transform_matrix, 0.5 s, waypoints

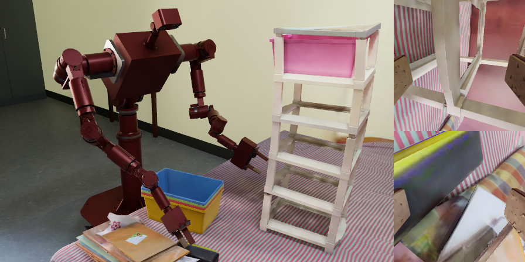R 604 -236 100, 70 10 -70, 71 -18 68, 74. L 552 272 256, 88 28 -39, 37 12 92, 74. Camera 1510 -999 1000, -70 63 -34, 67 75 0
right matrix: 0.061 0.708 0.703 0.604 0.978 -0.183 0.100 -0.236 0.199 0.682 -0.704 0.100; gripper: 0.074
left matrix: -0.301 0.371 0.878 0.552 0.954 0.116 0.278 0.272 0.001 0.921 -0.389 0.256; gripper: 0.074

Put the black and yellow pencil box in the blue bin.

right matrix: 0.065 0.710 0.701 0.605 0.977 -0.189 0.100 -0.236 0.203 0.678 -0.706 0.098
left matrix: -0.298 0.384 0.874 0.552 0.955 0.119 0.273 0.273 0.001 0.915 -0.402 0.257
